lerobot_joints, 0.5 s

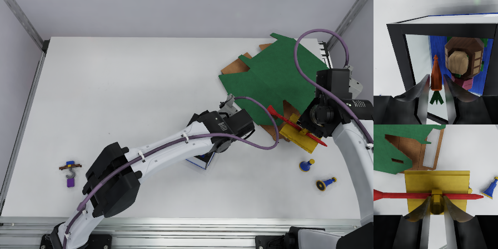R joints -2 83 71 -52 17 32, 316 -350 173, 40 -31 -86, -63 -78 -1, 19. L joints -58 131 114 -64 -32 -19, 302 -25 78, 50 18 -84, -48 -76 -44, 16. Camera 1 -7 860, 42 0 -91, 1 -100 0
{"right_j1.pos": -2.5, "right_j2.pos": 82.5, "right_j3.pos": 71.1, "right_j4.pos": -52.4, "right_j5.pos": 17.0, "right_j6.pos": 31.8, "right_grip.pos": 21, "left_j1.pos": -58.3, "left_j2.pos": 131.3, "left_j3.pos": 113.7, "left_j4.pos": -64.4, "left_j5.pos": -32.5, "left_j6.pos": -18.7, "left_grip.pos": 17}

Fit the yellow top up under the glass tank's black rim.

{"right_j1.pos": -2.5, "right_j2.pos": 82.5, "right_j3.pos": 71.1, "right_j4.pos": -52.4, "right_j5.pos": 17.0, "right_j6.pos": 31.8, "right_grip.pos": 0, "left_j1.pos": -57.7, "left_j2.pos": 130.2, "left_j3.pos": 110.8, "left_j4.pos": -61.4, "left_j5.pos": -31.9, "left_j6.pos": -18.2, "left_grip.pos": 0}
